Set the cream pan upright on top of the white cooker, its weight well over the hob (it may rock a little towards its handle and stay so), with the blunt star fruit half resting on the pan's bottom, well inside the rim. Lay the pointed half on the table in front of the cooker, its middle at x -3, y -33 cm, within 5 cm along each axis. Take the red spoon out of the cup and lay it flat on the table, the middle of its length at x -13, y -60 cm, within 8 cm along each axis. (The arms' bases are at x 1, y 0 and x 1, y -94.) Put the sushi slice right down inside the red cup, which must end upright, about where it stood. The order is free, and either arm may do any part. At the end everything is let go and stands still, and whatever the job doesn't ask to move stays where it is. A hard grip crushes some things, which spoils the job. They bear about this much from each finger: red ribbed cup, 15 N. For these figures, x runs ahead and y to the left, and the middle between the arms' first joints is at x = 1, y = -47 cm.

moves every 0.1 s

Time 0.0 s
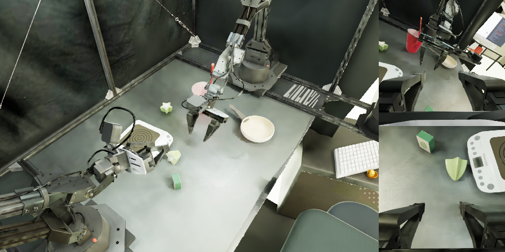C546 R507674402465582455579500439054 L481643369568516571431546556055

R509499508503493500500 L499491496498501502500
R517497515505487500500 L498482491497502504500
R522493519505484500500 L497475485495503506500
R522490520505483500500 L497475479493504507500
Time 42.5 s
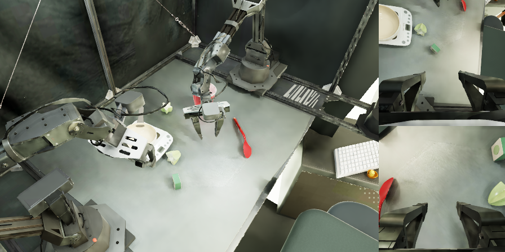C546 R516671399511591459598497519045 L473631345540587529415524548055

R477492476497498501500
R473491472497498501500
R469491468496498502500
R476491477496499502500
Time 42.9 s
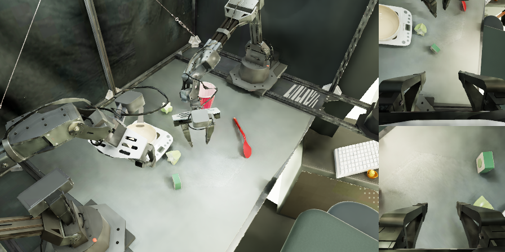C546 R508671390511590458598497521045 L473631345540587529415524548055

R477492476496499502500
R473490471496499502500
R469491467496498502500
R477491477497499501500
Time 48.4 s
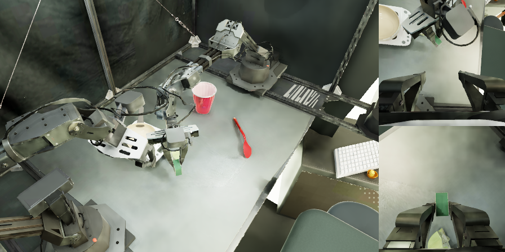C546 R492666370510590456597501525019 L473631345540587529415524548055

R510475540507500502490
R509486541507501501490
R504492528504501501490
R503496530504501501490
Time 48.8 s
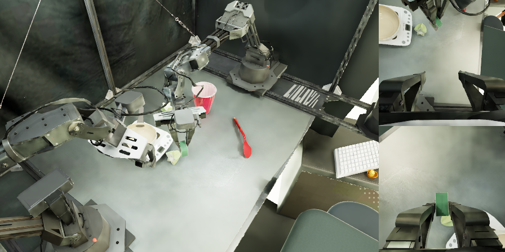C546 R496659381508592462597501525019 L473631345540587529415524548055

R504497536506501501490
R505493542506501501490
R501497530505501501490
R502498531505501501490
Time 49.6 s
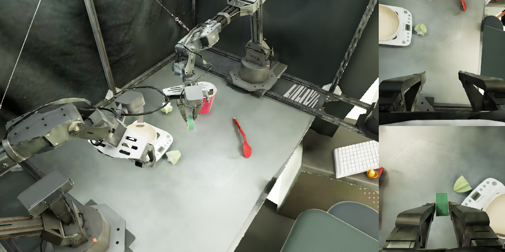C546 R501652402505596472597502523019 L473631345540587529415524548055

R506501536506500500490
R507498543507501501490
R504501531506501500490
R504502531506500500490
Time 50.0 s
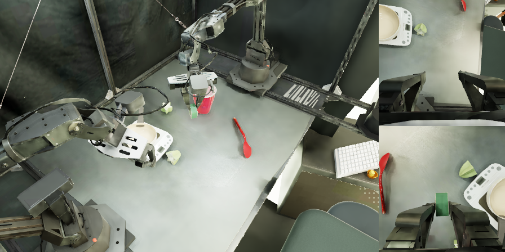C546 R504649413503597477597503524019 L473631345540587529415524548055

R506503537507500500490
R507500543508501500490
R504502531506501499490
R505504531506501499490
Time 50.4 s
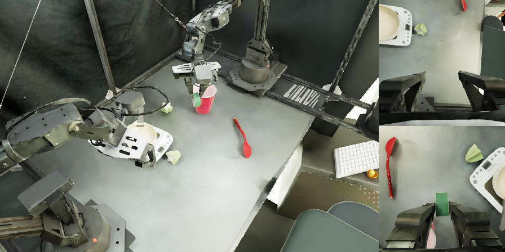C546 R507646424501598483597503523019 L473631345540587529415524548055

R507504536507500499490
R509501542508500500490
R504504530506501499490
R504507531507500499490
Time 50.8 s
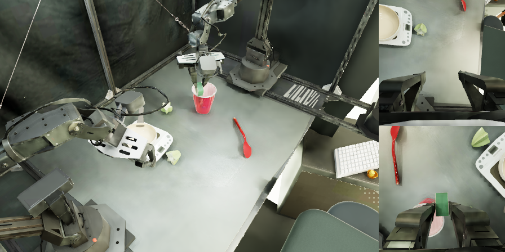C546 R510643434499599488597504523019 L473631345540587529415524548055

R507509536508500499490
R509507543509500499490
R506508531506501498490
R505519528506501498490
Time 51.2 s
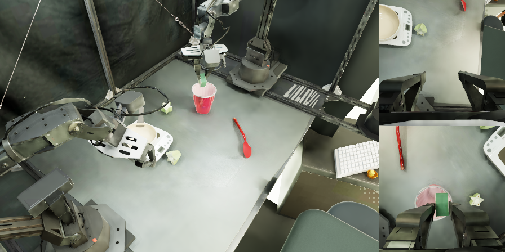C546 R513642445498600493597504523019 L473631345540587529415524548055

R506530531508500498490
R505532531508500499490
R503539521505500498490
R500547511504500498490
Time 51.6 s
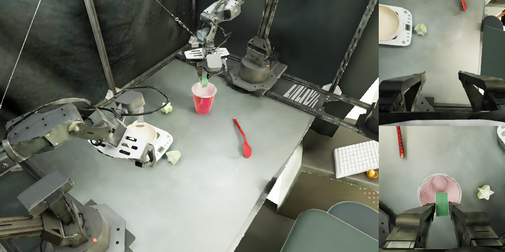C546 R514650453496600497597505523019 L473631345540587529415524548055

R499550506503500497490
R500542505503500497490
R500538506504500497490
R501537506504500496490
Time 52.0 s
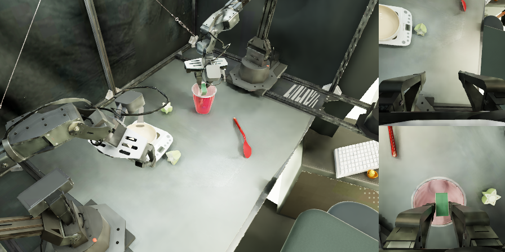C546 R514660453495600497597506523019 L473631345540587529415524548055

R501535505504500496490
R502532506504500496490
R502528506503500496490
R502526506503500496490
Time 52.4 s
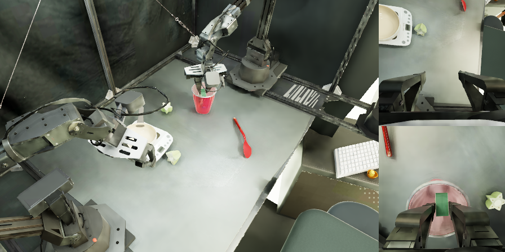C546 R514665452495600497597506523019 L473631345540587529415524548055

R502524507503501496490
R503524507504500496490
R503523507504500496490
R503523507504500496490
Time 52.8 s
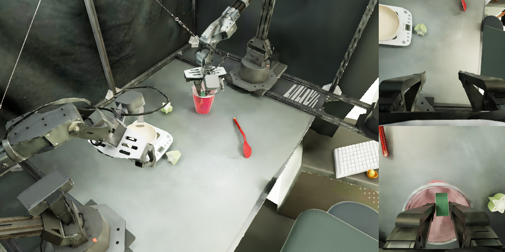C546 R514668452495600497597505523019 L473631345540587529415524548055

R503520506504500496490
R503517506503501496490
R503516507503500496490
R503515507504500496490
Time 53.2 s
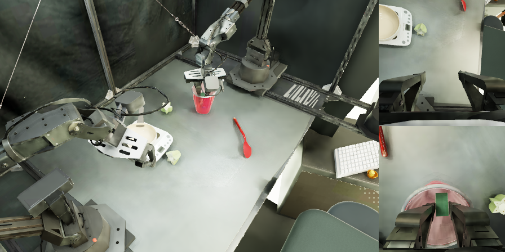C546 R514669452495600497597505523019 L473631345540587529415524548055

R503515507504500496490
R503516508504500496490
R502511506503500497490
R501506504
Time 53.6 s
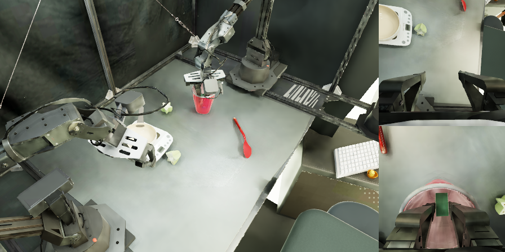C546 R514673454498600500597502523019 L473631345540587529415524548055

R501504502
R501502501
hold
hold
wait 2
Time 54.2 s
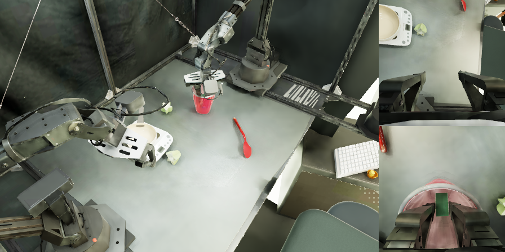C546 R514673454499600500597501523019 L473631345540587529415524548055

R499500499499500500514
R500500500500500500509
R501500500500501500505
hold
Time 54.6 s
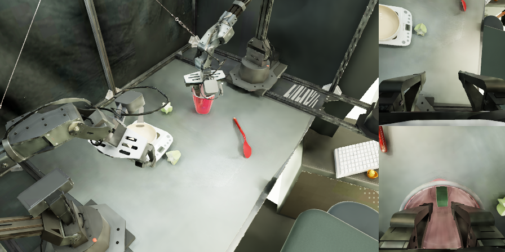C546 R514673454499600500597501524028 L473631345540587529415524548055

hold
hold
R500493500 L505509511498502503500
R500487501 L509518523497503506500
R499484499 L509517526496500506500
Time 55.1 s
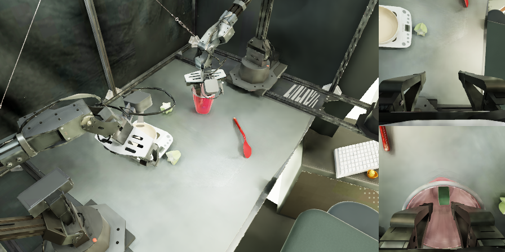C546 R515672455500600502597499523028 L474635350537590525416520550055

R497478497 L511517527496500505500
R496474496 L514517528496502505500
R496471496 L514519532496502506500
R495477496 L510513524498501504500
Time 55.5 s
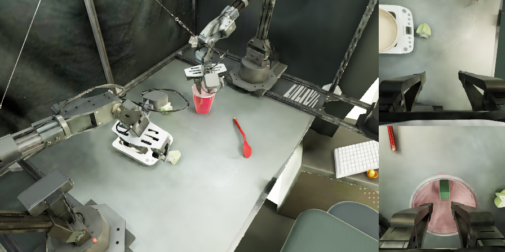C546 R515666455500600502597499523028 L478643359529594519415516551055

R496477496 L510511524498501504500
R496475496 L513514527497502505500
R496471496 L514518532497502506500
R496477496 L510511524498501503500
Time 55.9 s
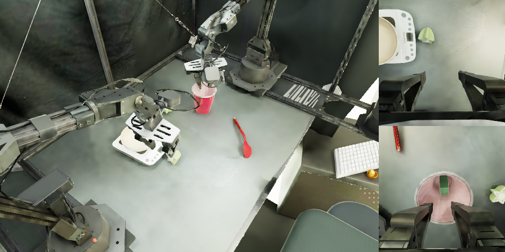C546 R515660455500600502597499523028 L481650368522597514416511553055

R498477497498500502516 L510511525498502503500
R501475498498499502516 L512513528498502505500
R503472498498499502510 L513518532497502506500
R501478497 L509511525499501504500
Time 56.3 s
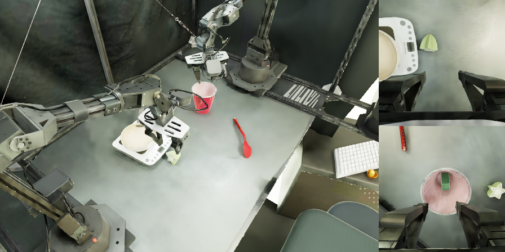C546 R516653456500600502597499523043 L485656376515599509417508555055

R507483499 L509511525499501504500
R512486502 L511514528498502505500
R516488504 L512516529497502505500
R514492503 L509510523498502503500
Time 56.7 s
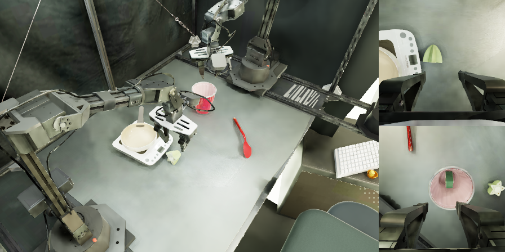C546 R520649457499600501597501523043 L489664385507600504418504558055

R513495503 L506509519499501503500
R512498503 L505508515500501503500
R512498503 L504508514500501502500
R510498502 L504505511500501501500
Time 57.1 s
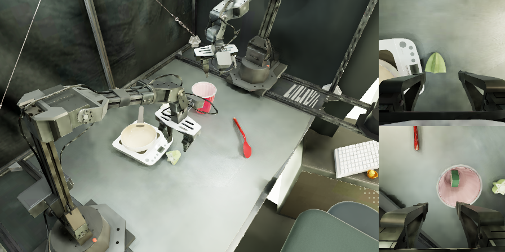C546 R524649459499600500597501523043 L490670389502600501419501559055

R508498502 L503502510500500501500
R507499501 L502499509
R506499500 L502499508501500500500
R506499500 L502498508
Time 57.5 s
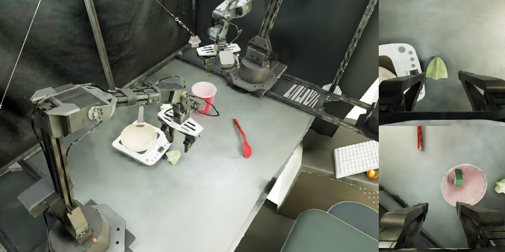C546 R526649460498600500597501523043 L491673391500600500420500560055

R506498500 L502498508501500500500
R505498500 L502498508
R503499500 L501495506
R502499499 L501492505
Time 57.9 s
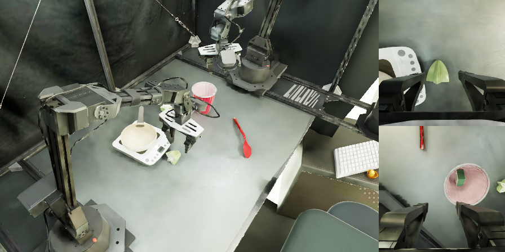C546 R527649460498600500597501523043 L491675392498600499420499560055

R501499499 L501490504
R501499498 L501491503
R501499498 L501491503
R500499498 L502491503
L501492503
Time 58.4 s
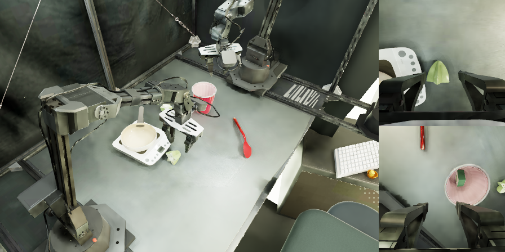C546 R527649460498600500597501523043 L491675393499600499420499560055

L501492503
L501493502
L501495501
L501497500
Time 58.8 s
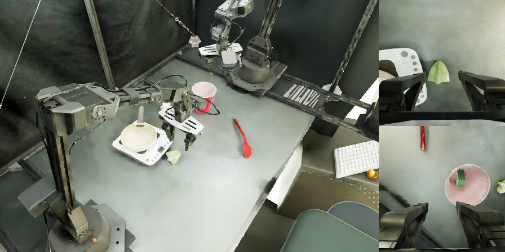C546 R528649460498600500597501523043 L491673393500600500420500560055

L500499500
hold
hold
L499512501
L498522501
